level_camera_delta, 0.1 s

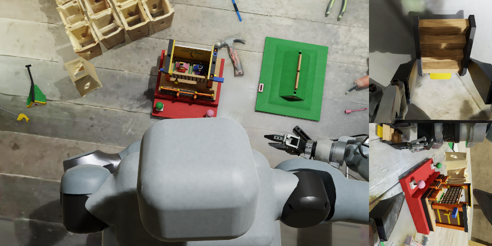R 283 1326 166, -89 39 24, -35 -92 19, 82. L 83 1521 121, 16 98 -13, 63 0 78, 55. Camera 1544, 0 99 17, 100 0 0

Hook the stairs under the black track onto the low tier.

R500500500500500500501 L504473514507505497459
